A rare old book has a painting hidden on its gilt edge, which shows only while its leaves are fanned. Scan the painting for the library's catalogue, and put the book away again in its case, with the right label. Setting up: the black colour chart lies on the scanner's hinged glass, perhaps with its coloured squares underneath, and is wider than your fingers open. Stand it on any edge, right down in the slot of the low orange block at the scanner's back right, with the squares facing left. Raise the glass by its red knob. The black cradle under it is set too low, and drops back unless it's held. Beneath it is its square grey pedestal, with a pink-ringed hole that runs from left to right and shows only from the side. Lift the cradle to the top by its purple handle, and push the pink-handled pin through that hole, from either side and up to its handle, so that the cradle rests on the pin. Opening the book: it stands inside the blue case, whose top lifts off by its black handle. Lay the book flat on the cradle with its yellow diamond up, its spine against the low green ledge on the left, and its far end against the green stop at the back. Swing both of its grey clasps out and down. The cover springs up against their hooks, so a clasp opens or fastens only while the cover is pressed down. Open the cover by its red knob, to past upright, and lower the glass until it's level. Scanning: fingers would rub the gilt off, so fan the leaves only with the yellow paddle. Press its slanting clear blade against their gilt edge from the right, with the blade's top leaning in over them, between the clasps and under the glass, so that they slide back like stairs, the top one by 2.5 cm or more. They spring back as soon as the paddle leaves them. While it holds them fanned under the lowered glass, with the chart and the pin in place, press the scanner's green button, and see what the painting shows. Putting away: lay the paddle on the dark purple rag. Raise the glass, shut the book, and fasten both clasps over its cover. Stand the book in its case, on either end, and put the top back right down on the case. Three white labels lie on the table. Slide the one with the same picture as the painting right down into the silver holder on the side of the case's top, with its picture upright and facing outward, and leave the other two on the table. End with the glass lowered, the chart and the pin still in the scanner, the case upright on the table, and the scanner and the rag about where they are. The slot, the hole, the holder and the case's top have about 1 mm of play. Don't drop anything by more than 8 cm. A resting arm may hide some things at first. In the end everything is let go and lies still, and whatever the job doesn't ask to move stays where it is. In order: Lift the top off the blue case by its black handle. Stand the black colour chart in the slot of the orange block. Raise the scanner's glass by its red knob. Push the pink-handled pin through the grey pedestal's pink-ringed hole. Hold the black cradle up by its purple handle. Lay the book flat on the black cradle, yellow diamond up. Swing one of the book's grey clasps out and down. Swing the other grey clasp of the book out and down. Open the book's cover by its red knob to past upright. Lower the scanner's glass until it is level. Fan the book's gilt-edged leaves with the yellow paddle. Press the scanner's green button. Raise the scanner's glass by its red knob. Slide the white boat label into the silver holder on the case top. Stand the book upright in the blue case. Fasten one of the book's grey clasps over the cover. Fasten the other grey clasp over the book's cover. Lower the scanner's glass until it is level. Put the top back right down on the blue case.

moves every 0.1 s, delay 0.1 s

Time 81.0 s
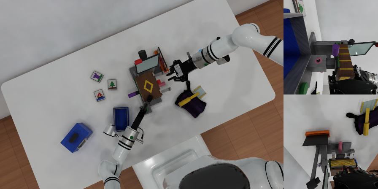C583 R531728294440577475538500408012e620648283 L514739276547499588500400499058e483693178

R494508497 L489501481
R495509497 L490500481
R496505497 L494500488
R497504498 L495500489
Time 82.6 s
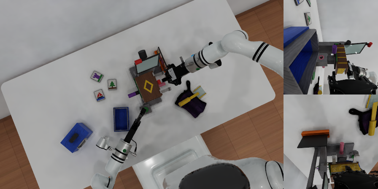C583 R527736292440577476538500407000e615652283 L508739264547500588500400499058e478692169

hold
hold
R498502498 L502514495493498502478
R495505497 L504528489485497503478
R493506497 L501529487482497505464
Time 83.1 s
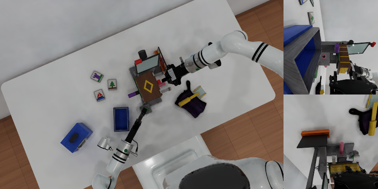C583 R526736292441577476538500408000e615652283 L509742263546506589501400506045e477691165

R493506497500499500500 L497523491482498507475
R492491497501499497500 L497515495483499508471
R492476496502500494500 L495512497484500509483
R488466498505499493500 L495509500484500510494
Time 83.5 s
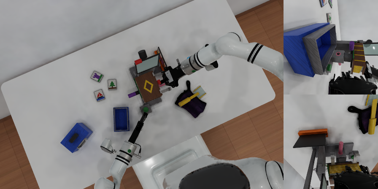C583 R524736290444579475538498408000e611651284 L510751260543532585509406532002e471686153

R487467499505498492500 L495509503484500511500
R482469496505498493500 L495507505486500511500
R479472494505499492500 L494508507486499511500
R476477491505498492500 L496510508486498511500
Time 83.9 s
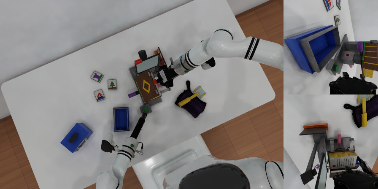C583 R518724288454586480538498407000e604637287 L510755260536557574520418553000e460679158

R472479490505498492500 L497511510486498511500
R470486487505498492500e452476491 L499505507492499506500
R468491485505498492500e448481486 L502498506
R471494487504499493500 L502499501
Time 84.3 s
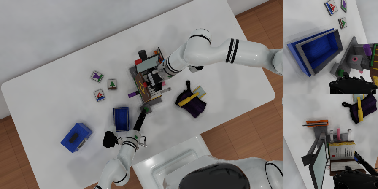C583 R508718284465593485538500407000e588628285 L508759262527571565527430566000e454676173

R477498488502498495500
R498491499501498501514
R514481509501498507507
R517483515501500506505
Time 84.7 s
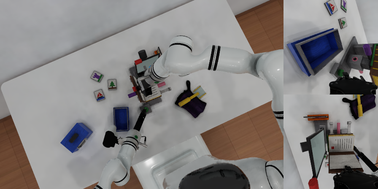C583 R503715281468594487541501409005e580625282 L508759263527571565527430566000e454676173

R514485518502500510507
R512483517502497516509
R518483523502498517519
R519484523501499517514
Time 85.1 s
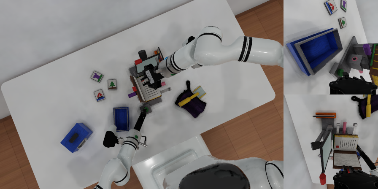C583 R507707287452587488544512411016e597624286 L509759263527571565527430566000e454676173

R515485521500499518511
R513488521500500517505
R509491520500500516500
R505491517501499516500
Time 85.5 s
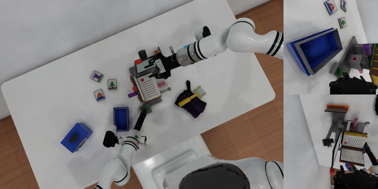C583 R511699296429569487543528414030e616633285 L509759263527571565527430566000e454676173

R504497510499501510500
R503500507498501508500
R498495508501499510500e506517496
R499497508500499509500
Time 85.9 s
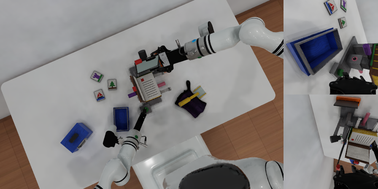C583 R511697300420559487540535415030e622641284 L509759263527571565527430566000e454676173

R499497505499500506500
R497499503499500505500
R495500502500499505500
R494501503500500505500
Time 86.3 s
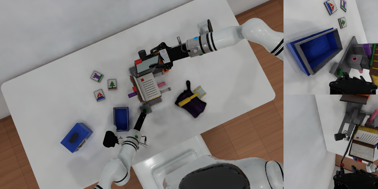C583 R510696303415550486538540416030e622647282 L509759263527571565527430566000e454676173

R494500503500500506500
R495500502499500505500
R498501500
hold
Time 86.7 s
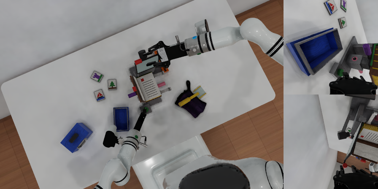C583 R508696303412545486535542417030e621651282 L509759263527571565527430566000e454676173

hold
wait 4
R494503500
R487507500500501500500
R483508498
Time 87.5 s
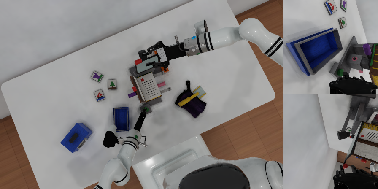C583 R507697304412545486535542416030e620651282 L509759263527571565527430566000e454676173

R483508497
R493505488500499502491
R504502478499498504491
R512504471500497506492
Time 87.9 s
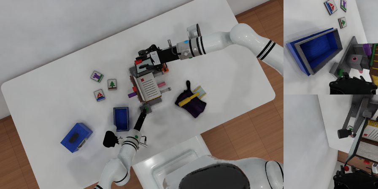C583 R502699300411543486534543416025e618654281 L509759263527571565527430566000e454676173

R515508467502497507500
R510508478500498504500
R509511480505498506500
R509511476513497510500
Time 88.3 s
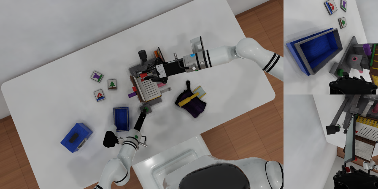C583 R506700290408535483533549420020e627662275 L509759263527571565527430566000e454676173

R512518470514498510500e520530467
R511518473515499510500
R510521475515500508500
R509522477515501507500
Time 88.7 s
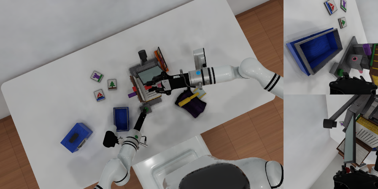C583 R511707280404525487528572436020e633673262 L509759263527571565527430566000e454676173

R508524479515502507500
R507525480515502507500
R506528482515502506500
R505529485515503506500
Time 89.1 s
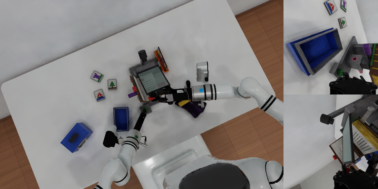C583 R514716272402518494519589458020e633684244 L509759263527571565527430566000e454676173

R503529488515505506500
R502529490514507506500
R501528493513509505500
R500527495513511505500e476510476
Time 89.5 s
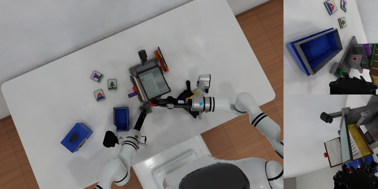C583 R516728268401510505509598482020e626692229 L509759263527571565527430566000e454676173

R498522496510509505500e478507490
R499520497506506504500
R510509497503502502511
R521502494500500500511
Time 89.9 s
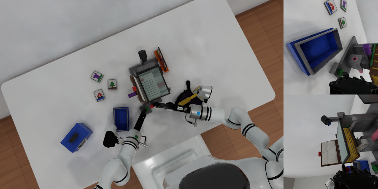C583 R517736267401502517502600497022e619694224 L509759263527571565527430566000e454676173

R533503497498495493509
R538504498496491487500e550480516
R527503503500494490500e537484516
R527504505499494489500
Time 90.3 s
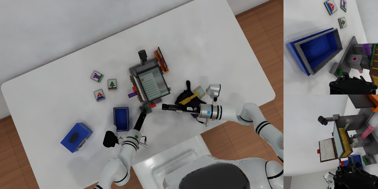C583 R528737266401511509511599493032e631690226 L509759263527571565527430566000e454676173

R529504501496491486500
R535504505498491483500
R535505505497492482500
R532504505497493481500
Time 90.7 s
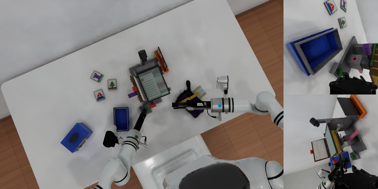C583 R539739266405531498531594487032e643680235 L509759263527571565527430566000e454676173

R531504506498494481500
R528504507498496481500
R525505508497498481500
R521504509497499481500
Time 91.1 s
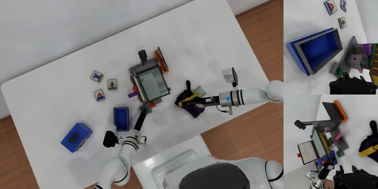C583 R551741268417554489555581482032e652665248 L509759263527571565527430566000e454676173

R519504511498501481500e497453542
R514502512499503482500
R511501514499504483500
R506500514500505484500
